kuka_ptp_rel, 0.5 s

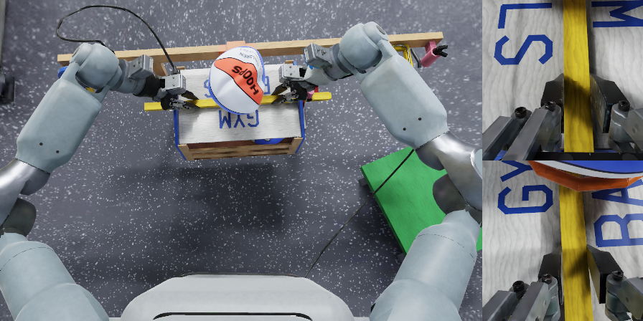R joints 2 51 -39 69 18 -16 -73, 550 -97 343, -4 58 -81, 100 6 0, 22. L joints 10 -44 27 -76 -18 19 70, 536 126 344, 4 -64 -77, -100 -6 0, 22. Camera 155 -8 1213, 24 1 -97, 0 -100 -1

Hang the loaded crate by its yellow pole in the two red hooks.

R: PTP_REL {A1 2.52, A2 2.86, A3 -2.18, A4 -5.76, A5 0.87, A6 2.36, A7 -0.52}
R: GRIP(0.0)
L: PTP_REL {A1 -3.16, A2 -2.32, A3 2.45, A4 5.27, A5 -0.60, A6 -2.07, A7 0.58}
L: GRIP(0.0)
